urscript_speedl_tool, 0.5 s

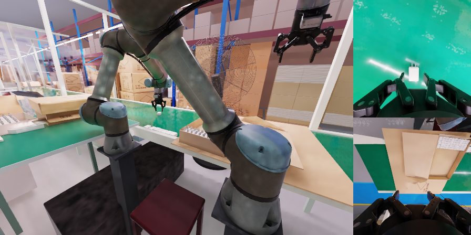R 460 -43 554, 26 88 39, -84 1 55, 87. L -171 338 1221, 0 100 0, -99 0 16, 60. Camera 380, 0 32 95, 100 1 0

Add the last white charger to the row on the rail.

speedl(in_tool([0.000, 0.000, 0.000, 0.00, 0.00, 0.00]), a=5) # right
rq_move(0) # right
speedl(in_tool([0.001, 0.002, 0.050, 0.00, 0.00, -0.01]), a=5) # left
rq_move(197) # left
